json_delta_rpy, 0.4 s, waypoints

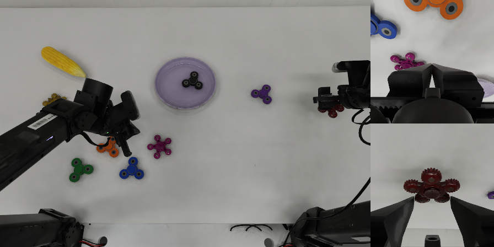R 359 -416 69, 46 0 -89, -3 100 -1, 54. L 269 141 46, 19 -45 -87, 91 41 -1, 0. Camera 4 -6 700, 41 1 -91, 0 -100 -1

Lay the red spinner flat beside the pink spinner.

{"right": {"position": {"x": -62.1, "y": 141.6, "z": -1.3}, "rotation": {"roll": 0.9, "pitch": 0.9, "yaw": 21.7}, "grip": 0.44}, "left": {"position": {"x": -0.1, "y": 0.1, "z": -0.2}, "rotation": {"roll": 0.1, "pitch": 0.1, "yaw": 0.1}}}
